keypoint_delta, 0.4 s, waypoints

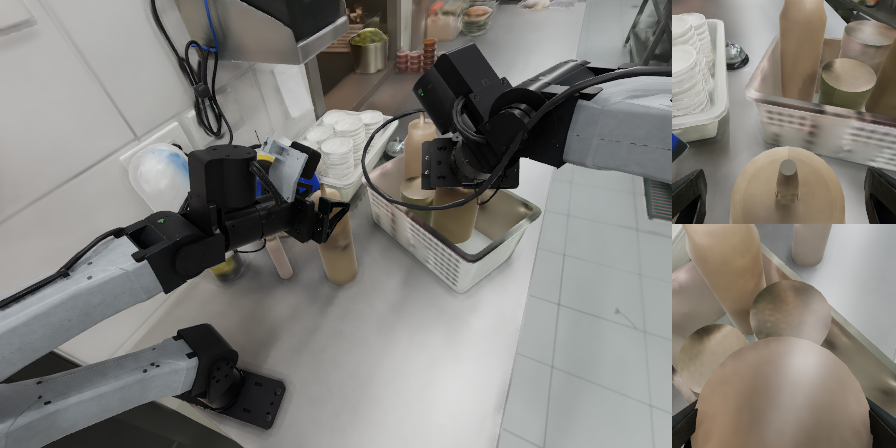R 150 323 402, 13 70 70, 99 -1 -17, 78. L -72 338 392, 60 41 68, 75 0 -66, 83. Camera 549, -11 71 69, 99 15 0

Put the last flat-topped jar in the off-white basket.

R502546496530496494449500512 L501510500502501496496501502
